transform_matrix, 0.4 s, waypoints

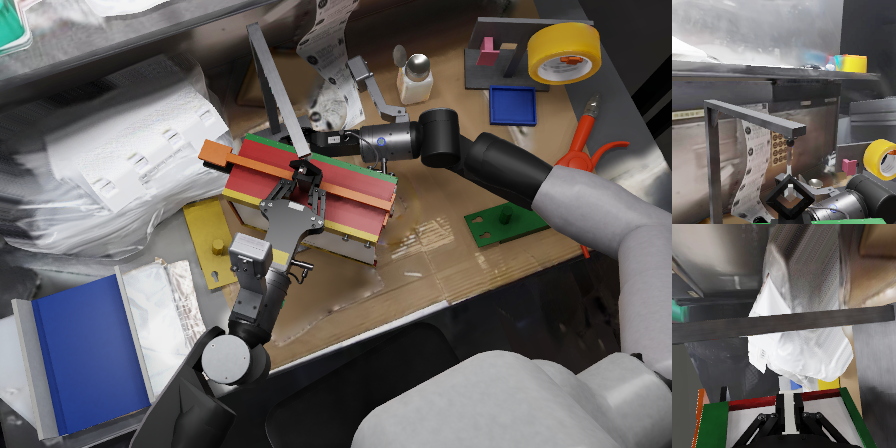R 526 -36 110, 47 86 -19, -15 -14 -98, 8. L 419 -40 231, 66 -75 -5, -75 -66 5, 22. Camera 135 75 1077, 24 -13 -96, -49 -87 0
right matrix: 0.872 -0.147 0.468 0.526 -0.486 -0.138 0.863 -0.036 -0.062 -0.980 -0.191 0.110; gripper: 0.008
left matrix: 0.070 -0.746 0.662 0.419 -0.007 -0.664 -0.747 -0.040 0.998 0.048 -0.052 0.231; gripper: 0.022

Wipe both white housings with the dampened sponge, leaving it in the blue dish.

right matrix: 0.876 -0.152 0.459 0.483 -0.478 -0.135 0.868 -0.069 -0.070 -0.979 -0.191 0.110; gripper: 0.000
left matrix: 0.071 -0.746 0.663 0.419 -0.008 -0.665 -0.747 -0.040 0.997 0.047 -0.053 0.231; gripper: 0.000
